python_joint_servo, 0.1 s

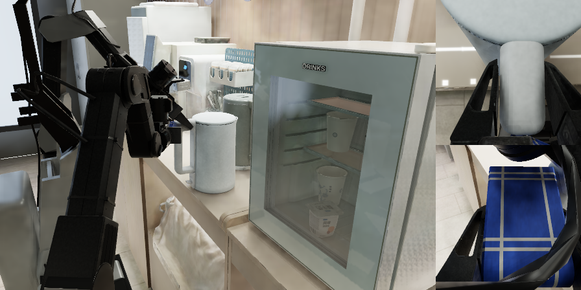R joints 59 134 -60 -60 7 0, 278 173 204, 41 89 -20, 91 -42 -1, 52. L joints -27 102 -48 -5 17 -21, 360 195 212, 72 -1 -70, -1 -100 0, 32. Camera -4 -720 494, 43 84 -33, 89 -45 1
right.servo_j([1.025, 2.346, -1.048, -1.044, 0.128, -0.003])
right.gripper.move(0.052)
left.servo_j([-0.471, 1.784, -0.838, -0.095, 0.293, -0.363])
left.gripper.move(0.032)

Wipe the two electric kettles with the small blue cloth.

right.servo_j([1.017, 2.433, -1.015, -1.140, 0.119, -0.005])
right.gripper.move(0.011)
left.servo_j([-0.476, 1.798, -0.818, -0.069, 0.275, -0.358])
left.gripper.move(0.000)
